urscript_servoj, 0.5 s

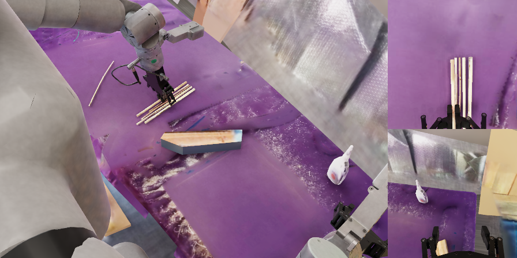R joints -13 7 -2 -106 5 38 7, 457 -223 211, 80 12 -59, 14 -99 -2, 70. L joints -34 39 58 -51 -85 48 19, 436 363 17, 15 1 -99, 12 -99 1, 4. Camera 10 -340 940, 37 49 -79, 80 -60 0
servoj([-0.2319, 0.1207, -0.0292, -1.8535, 0.0820, 0.6707, 0.1171]) # right
rq_move(0) # right
servoj([-0.5997, 0.6792, 1.0082, -0.8832, -1.4832, 0.8393, 0.3342]) # left
rq_move(241) # left

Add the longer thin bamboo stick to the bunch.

servoj([-0.6056, 0.6797, 1.0111, -0.8793, -1.4815, 0.8392, 0.3339]) # left
rq_move(255) # left
